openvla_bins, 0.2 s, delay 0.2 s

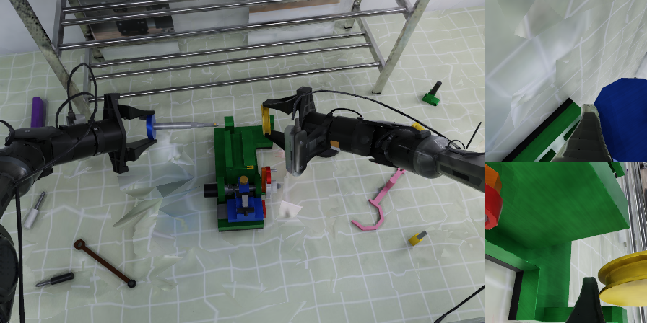R 55 -80 695, -78 -27 57, -10 -84 -53, 58. L -185 -67 716, 59 -25 77, -2 -96 -29, 52. Camera 676, 0 -48 -88

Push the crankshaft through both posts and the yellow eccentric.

127 128 126 129 128 128 43 128 128 128 128 128 129 27
